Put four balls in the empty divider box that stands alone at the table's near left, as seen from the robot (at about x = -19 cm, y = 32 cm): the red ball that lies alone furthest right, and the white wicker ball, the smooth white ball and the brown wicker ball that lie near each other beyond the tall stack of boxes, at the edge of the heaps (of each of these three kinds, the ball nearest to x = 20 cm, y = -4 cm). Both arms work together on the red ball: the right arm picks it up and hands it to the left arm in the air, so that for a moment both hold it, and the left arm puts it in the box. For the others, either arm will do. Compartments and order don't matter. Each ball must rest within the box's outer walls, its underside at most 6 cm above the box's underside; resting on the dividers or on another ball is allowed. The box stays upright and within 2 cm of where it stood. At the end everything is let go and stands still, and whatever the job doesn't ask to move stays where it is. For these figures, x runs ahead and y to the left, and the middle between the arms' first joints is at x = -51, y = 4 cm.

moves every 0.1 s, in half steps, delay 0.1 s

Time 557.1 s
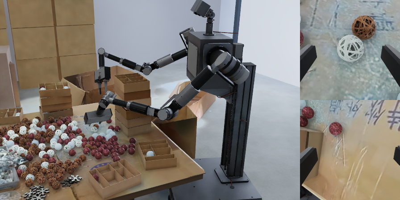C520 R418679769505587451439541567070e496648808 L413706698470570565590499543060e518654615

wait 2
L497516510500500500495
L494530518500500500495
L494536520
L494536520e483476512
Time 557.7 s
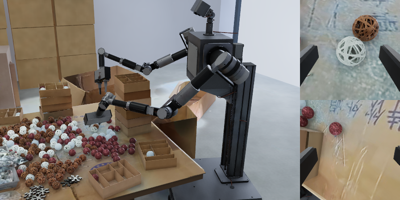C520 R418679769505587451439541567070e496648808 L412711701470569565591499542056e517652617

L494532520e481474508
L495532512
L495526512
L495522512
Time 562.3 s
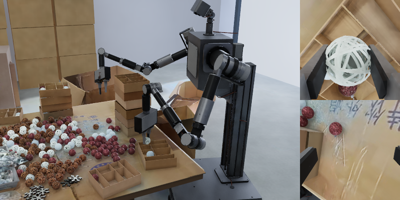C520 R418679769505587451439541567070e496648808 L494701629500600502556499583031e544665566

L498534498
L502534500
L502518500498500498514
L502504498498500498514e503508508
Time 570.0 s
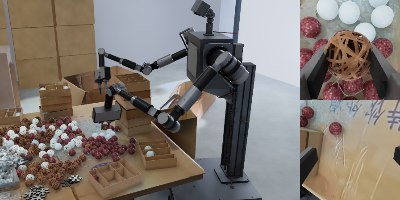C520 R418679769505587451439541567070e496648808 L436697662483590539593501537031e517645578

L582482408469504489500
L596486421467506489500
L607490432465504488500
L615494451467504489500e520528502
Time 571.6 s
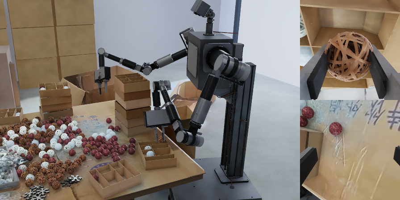C520 R418679769505587451439541567070e496648808 L514701632510595470596499528031e540670583

hold
L498514498
L499530494
L501536494e537526508
L500536496e545534517
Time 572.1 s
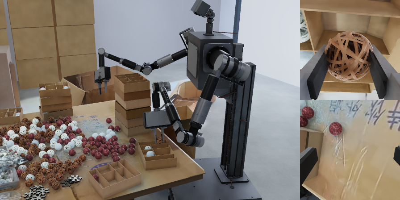C520 R418679769505587451439541567070e496648808 L512704631509595471596500528031e541671582

L504538502
L502538500
L502534498e535522514
L502530498e542528522
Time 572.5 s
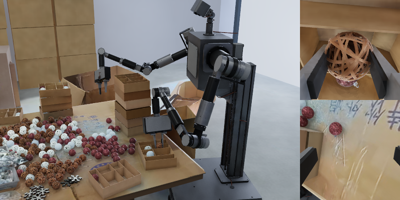C520 R418679769505587451439541567070e496648808 L512712631509595471596500528031e547675583

L506518505502500500514
L502504502500500500514
L500500500500500500505
hold
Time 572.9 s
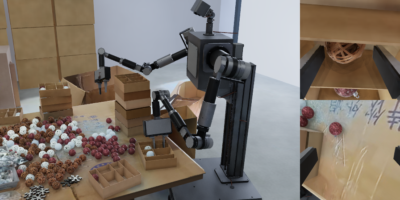C520 R418679769505587451439541567070e496648808 L513715631509595471596500528044e552678585

hold
hold
hold
hold
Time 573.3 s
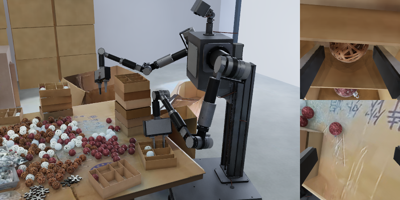C520 R418679769505587451439541567070e496648808 L513715631509595471596500528044e552678586

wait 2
L500478500
L500456500
L494444497e492504535
L488436495e490502539
L464448482506492503525
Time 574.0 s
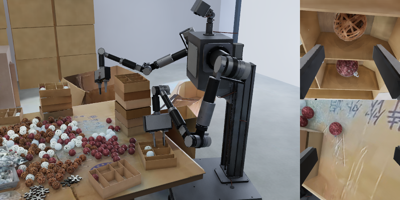C520 R418679769505587451439541567070e496648808 L513706630509595470596499527044e550678589

L439462464512486505525
L419464444515480508506
L406462434519476510500
L401460428519474510500
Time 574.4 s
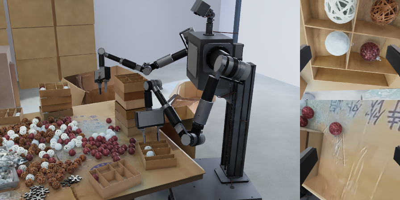C520 R418679769505587451439541567070e496648808 L496696620507598483592500540069e545674586

L399460428519474510500
L408464435517476510500
L419468442515480510500
L442476456511486507500
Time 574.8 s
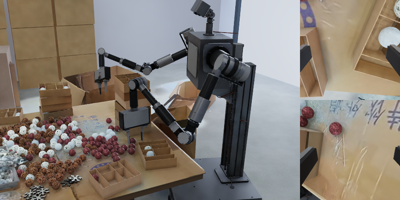C520 R418679769505587451439541567070e496648808 L477689607502600497584500554069e539668579

L459482470508490503500e486488501
L479492486504494500500e491496507
L494496497
hold
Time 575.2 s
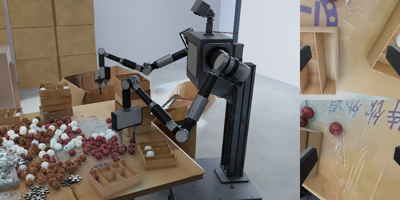C520 R418679769505587451439541567070e496648808 L472687603501600500581499558069e537666578

hold
hold
hold
hold
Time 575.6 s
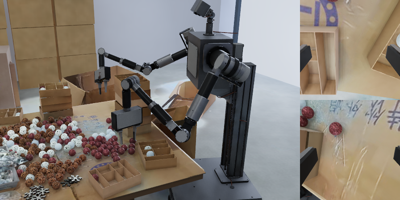C520 R418679769505587451439541567070e496648808 L472687603501600500581499558069e537666578

hold
hold
hold
hold
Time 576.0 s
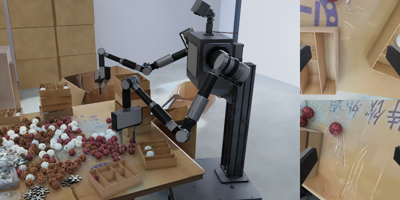C520 R418679769505587451439541567070e496648808 L472687603501600500581499558069e537666578

hold
hold
hold
hold
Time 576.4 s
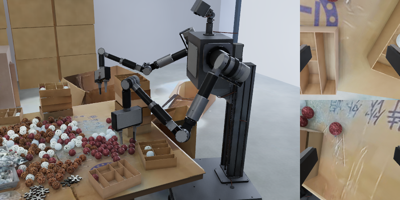C520 R418679769505587451439541567070e496648808 L472687603501600500581499558069e537666578

done
